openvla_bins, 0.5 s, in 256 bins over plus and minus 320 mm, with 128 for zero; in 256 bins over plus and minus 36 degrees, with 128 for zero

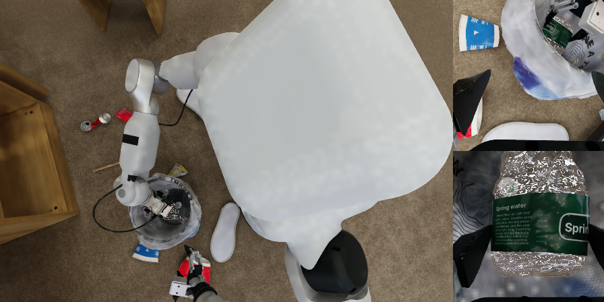R -276 238 1018, 5 39 92, -55 78 -30, 84. L -151 363 799, -49 -23 84, 29 -95 -9, 94. Camera 1180, 0 -18 -98

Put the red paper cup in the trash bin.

128 131 153 144 113 132 175 128 128 128 128 128 128 251
